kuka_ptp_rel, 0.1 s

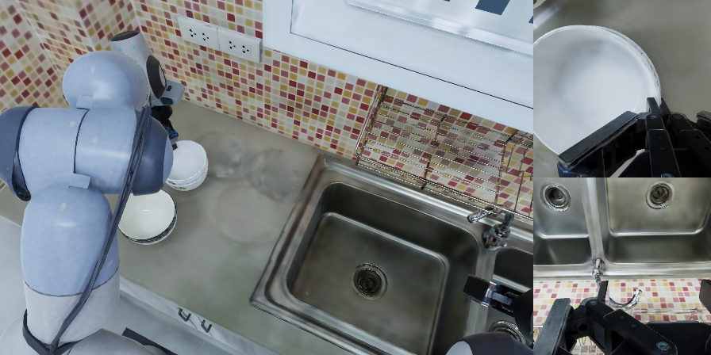R joints -3 -62 -7 -160 -4 125 -6, 347 -303 379, 44 0 -90, 0 100 0, 88. L joints 7 33 23 -102 -23 120 71, 549 499 80, -11 -19 -98, 49 84 -22, 5. Camera 65 -30 962, 48 22 -85, 42 -91 0

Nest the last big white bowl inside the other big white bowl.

R: PTP_REL {A1 0.90, A2 0.14, A3 -0.10, A4 -0.33, A5 0.48, A6 0.33, A7 -0.43}
L: PTP_REL {A1 -0.01, A2 -0.03, A3 0.00, A4 0.05, A5 0.14, A6 0.02, A7 -0.14}
L: GRIP(42.3)
